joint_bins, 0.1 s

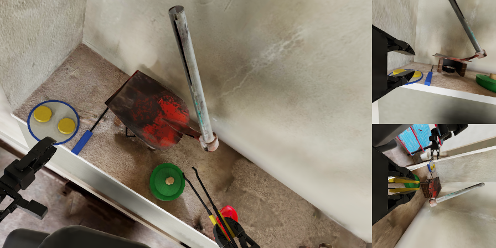R joints 111 -60 -51 -113 -53 -46 31, 229 -383 217, 68 65 -34, 69 -73 0, 32. L joints -60 58 -131 -128 7 51 68, 345 156 91, 92 -35 -17, -21 -8 -98, 50. Camera 144 53 1004, 40 -29 -87, 19 -90 39

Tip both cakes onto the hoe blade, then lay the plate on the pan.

128 128 128 128 128 128 128 76 129 128 129 129 128 133 130 135
